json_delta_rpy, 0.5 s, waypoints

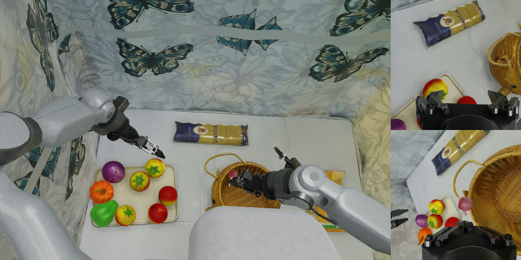R 372 -72 203, 25 58 -78, -39 -68 -63, 3. L 465 172 183, -8 -52 -85, -49 -72 49, 89. Camera 18 34 1287, 44 1 -90, 5 -100 2

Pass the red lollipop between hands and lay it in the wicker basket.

{"right": {"position": {"x": -8.5, "y": -30.5, "z": -80.0}, "rotation": {"roll": -6.3, "pitch": 7.7, "yaw": 9.9}, "grip": 0.00}, "left": {"position": {"x": -14.8, "y": 99.4, "z": -40.0}, "rotation": {"roll": 22.8, "pitch": -4.7, "yaw": -18.5}, "grip": 1.00}}
